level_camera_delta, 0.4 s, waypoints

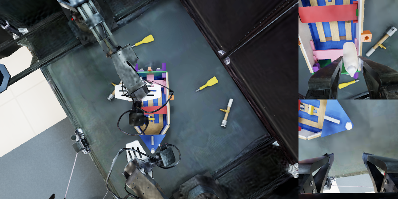R -35 698 -149, 0 100 1, 34 1 -94, 56. L -38 708 93, -1 100 2, -100 -1 -1, 24. Camera 863, 0 100 9, 100 0 0

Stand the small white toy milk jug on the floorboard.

R500500500500500500501 L531501494498497499476
